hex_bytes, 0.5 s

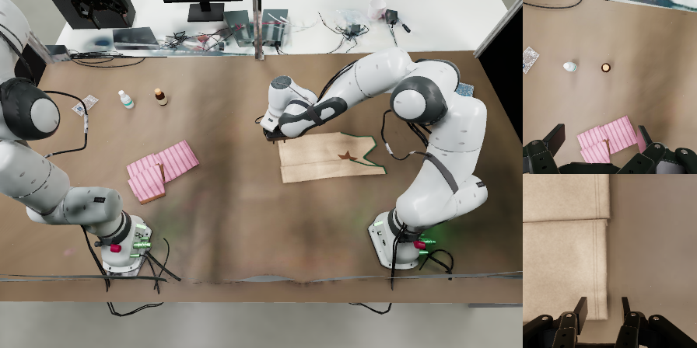R 59 1047 668, 1 100 -2, -100 1 -9, 44. L -502 598 837, 3 100 6, 99 -4 12, 88. Camera 1099, -2 90 43, 100 2 0

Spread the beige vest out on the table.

8087FD8C27F6807805823800800800800800800000
